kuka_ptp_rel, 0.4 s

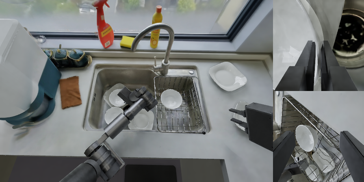R joints 155 -49 -115 -126 69 109 124, 432 -289 333, 59 28 -76, -68 -32 -65, 41. L joints -125 -109 132 -57 11 98 -8, 599 209 66, 21 31 -93, -53 -76 -37, 4. Camera 229 131 921, 47 1 -88, 2 -100 0

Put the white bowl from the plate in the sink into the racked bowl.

R: GRIP(41.3)
L: PTP_REL {A1 -8.86, A2 -0.37, A3 8.86, A4 -13.52, A5 -12.34, A6 6.24, A7 14.36}
L: GRIP(0.0)
